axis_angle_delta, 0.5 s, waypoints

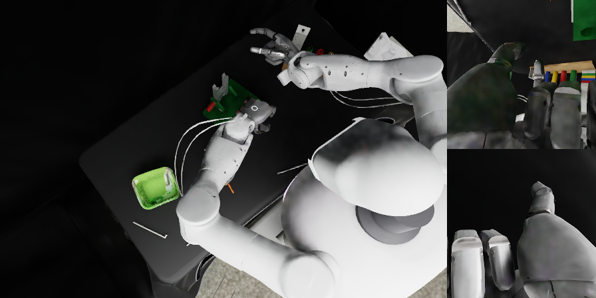R 623 -150 236, 60 80 -2, -69 53 48, 94, tips -58 -45 197, -57 -157 196, -22 -78 94, -2 -80 88, 17 -86 79. L 390 -64 120, -15 -31 -94, 63 -76 15, 25, tips -50 80 190, -51 115 191, -27 82 91, -7 83 86, 12 89 76. Camera 222 258 1208, 16 -11 -98, -59 -81 -1

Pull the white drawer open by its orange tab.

left position: 0.5 1.6 -3.3; rotation: 0.58 -0.62 -0.53 27.0; gripper: 2.5
